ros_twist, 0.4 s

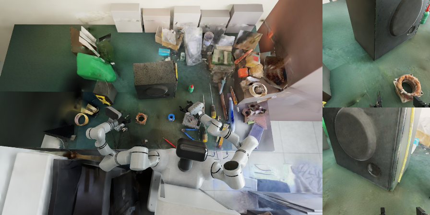R 410 26 88, 52 56 -65, 74 -68 1, 63. L 236 408 153, 52 -24 -82, -40 -92 1, 64. Camera -19 109 1403, 28 6 -96, 17 -98 -1

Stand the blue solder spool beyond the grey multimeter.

right_twist: {linear: {x: -0.107, y: 0.047, z: -0.014}, angular: {x: 0.01, y: 0.00, z: 0.34}}
right_gripper: {position: 0.064}
left_twist: {linear: {x: 0.000, y: 0.000, z: 0.000}, angular: {x: 0.00, y: 0.00, z: 0.00}}
left_gripper: {position: 0.064}
